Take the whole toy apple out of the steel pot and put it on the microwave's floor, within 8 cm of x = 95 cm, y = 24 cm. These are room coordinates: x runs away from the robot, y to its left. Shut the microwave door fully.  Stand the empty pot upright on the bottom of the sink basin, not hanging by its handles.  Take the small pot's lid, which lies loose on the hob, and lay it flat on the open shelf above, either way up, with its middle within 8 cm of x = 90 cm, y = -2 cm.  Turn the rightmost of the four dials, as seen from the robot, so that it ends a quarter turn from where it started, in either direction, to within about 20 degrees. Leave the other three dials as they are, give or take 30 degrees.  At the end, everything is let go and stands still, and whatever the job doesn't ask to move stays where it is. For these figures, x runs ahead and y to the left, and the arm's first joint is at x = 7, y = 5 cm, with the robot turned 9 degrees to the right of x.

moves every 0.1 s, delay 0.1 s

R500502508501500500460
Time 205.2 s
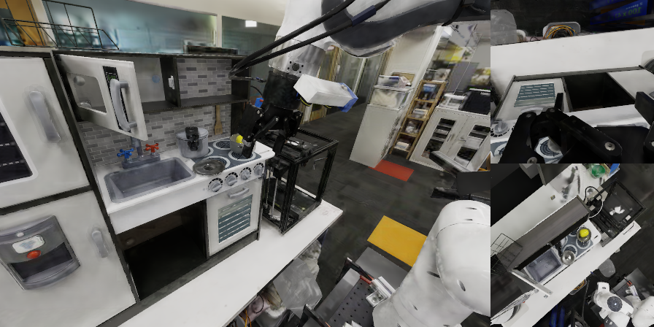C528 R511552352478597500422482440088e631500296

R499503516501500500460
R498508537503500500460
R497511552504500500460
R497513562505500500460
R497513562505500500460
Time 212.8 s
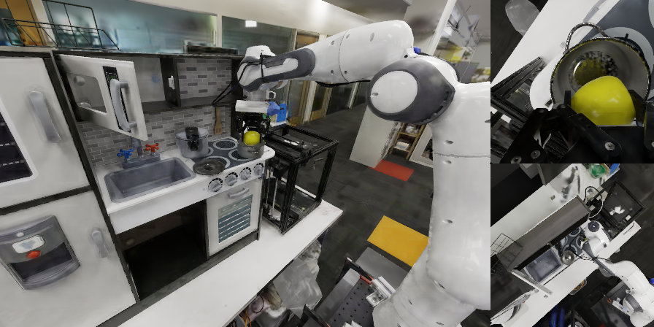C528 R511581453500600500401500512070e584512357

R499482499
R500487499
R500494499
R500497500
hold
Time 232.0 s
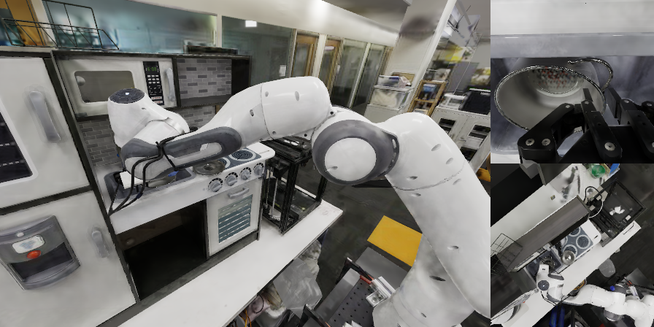C528 R417606393477593529421500439026e549534341

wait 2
R502492497
R505483494
R510467489501499500500
R514458485
R522462485506494499500
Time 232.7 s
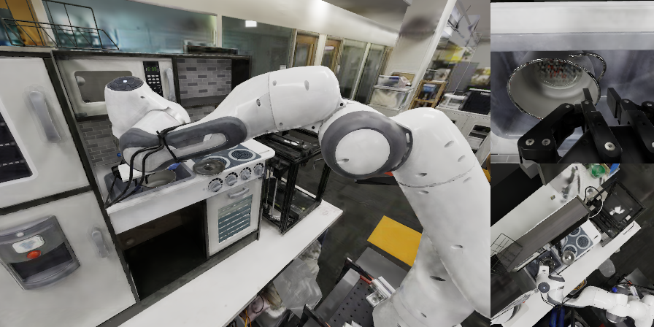C528 R420594390477592530422501438026e554527339

R527471487511490498500
R533485490517485499500
R537490491519482499500
R541493491521480499500
R541493491522480499500
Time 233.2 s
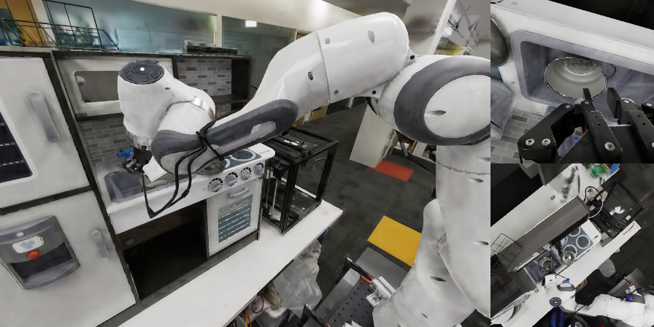C528 R437583384469582548442524422026e572509331

R540494492523480499500
R540496494522481499500
R539498497522482498500
R539500499523482497500
R538505503524484495500
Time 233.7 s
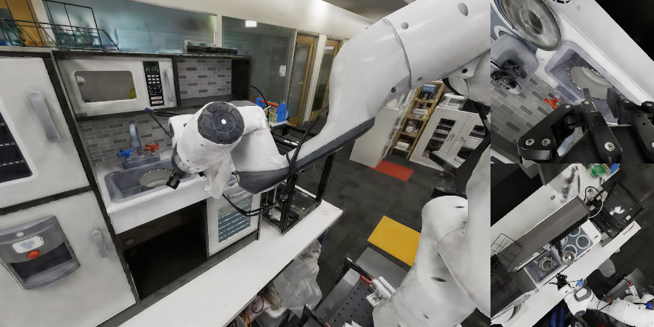C528 R457581382452560564473559424026e592499324

R538509506524485494500
R536514512525487493500
R536517515526488493500
R536521519526490492500
R535522520526491492500
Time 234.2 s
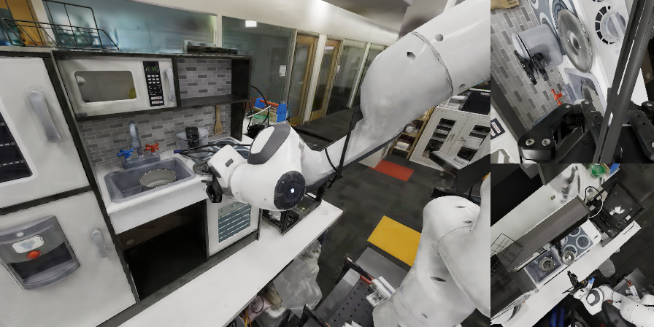C528 R476589388443536574499590456026e601497322

R525518523523493493500
R515515525520494495500
R503508521513496496500
R500506515508498498500
R498500505503499500500
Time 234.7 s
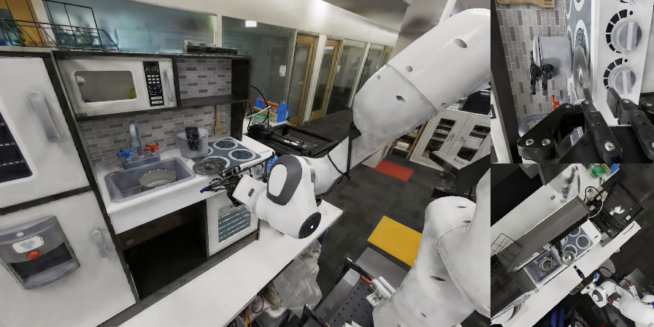C528 R484596399440518578511598485026e599497323

R498500501
hold
hold
hold
R493500507
R487500515
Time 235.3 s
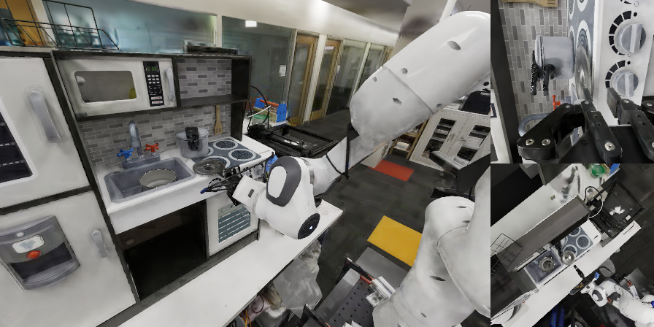C528 R484596400439517578510599486026e597498325

R484503519
R485506517
R492508508
R497509503
R503506496
